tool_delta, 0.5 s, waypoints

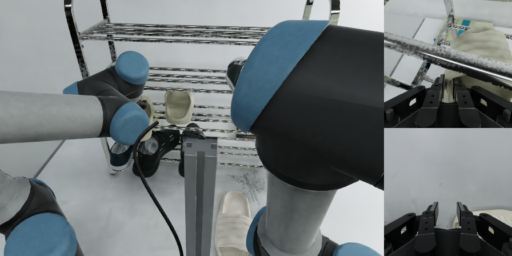R 417 509 551, -1 100 -1, -12 -1 -99, 30. L -223 430 715, -31 76 57, 94 18 28, 12. Camera 693, 0 57 82, 100 0 0

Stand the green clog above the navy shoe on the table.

R500500500500500500500 L505496477500500500488
